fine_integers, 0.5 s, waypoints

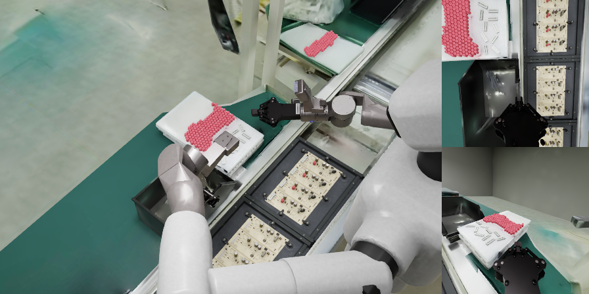R 505 -169 82, 82 56 -14, 58 -80 16, 0. L 411 155 101, 0 -30 -95, -100 0 0, 2. Camera -2 610 1165, 37 -46 -81, -77 -63 0
50541,-16876,8227,-20275,-8080,-18419,0,41051,15548,10077,20589,-20526,3190,201

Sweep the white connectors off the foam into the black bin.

50711,-15188,7627,-22167,-5343,-20066,0,41051,15548,10077,20547,-20515,3172,0
